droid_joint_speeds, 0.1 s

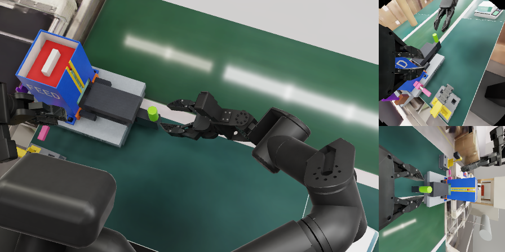R joints 79 -135 -37 -98 -68 -24 26, 418 -26 147, 1 86 -50, 100 0 1, 51. L joints 81 77 71 -146 -22 -15 -52, 293 223 209, 31 -36 -88, -41 79 -46, 28. Camera 51 -217 1200, 32 11 -94, 34 -94 0

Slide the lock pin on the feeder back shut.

[0.00, 0.00, 0.00, 0.00, 0.00, 0.00, 0.00, 0.52, 0.13, 0.03, -0.07, 0.02, -0.72, -0.36, -0.02, 0.73]
